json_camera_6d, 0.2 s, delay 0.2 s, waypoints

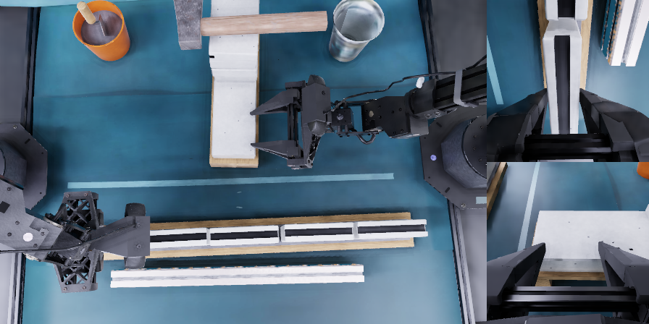R 25 -62 785, -94 7 34, 0 -98 20, 54. L -256 136 739, -2 21 98, 6 98 -20, 30. Camera 847, 0 -20 -98
{"right": {"position": [0.025, -0.062, 0.785], "rotation": [-0.345, -0.189, -0.919, 0.002, -0.980, 0.201], "gripper": 0.054}, "left": {"position": [-0.256, 0.136, 0.739], "rotation": [0.998, -0.055, 0.029, 0.059, 0.977, -0.204], "gripper": 0.030}}

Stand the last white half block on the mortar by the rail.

{"right": {"position": [0.025, -0.062, 0.786], "rotation": [-0.348, -0.187, -0.919, -0.004, -0.980, 0.201], "gripper": 0.054}, "left": {"position": [-0.251, 0.139, 0.738], "rotation": [0.999, -0.040, 0.037, 0.046, 0.979, -0.198], "gripper": 0.018}}
